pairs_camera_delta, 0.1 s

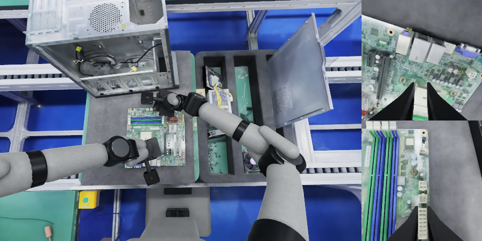R -106 -50 783, -61 19 77, -1 -97 23, 10. L -119 121 699, 2 24 97, -95 31 -6, 14. Base. Camera 770, -1 -23 -97

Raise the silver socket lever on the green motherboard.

R: grip=-10 | L: position x=+1 y=-5 z=-1 rotation rx=+0.2 ry=+2.3 rz=+8.7 grip=+1 | base forward=+0 left=+0 turn_left=+0.0
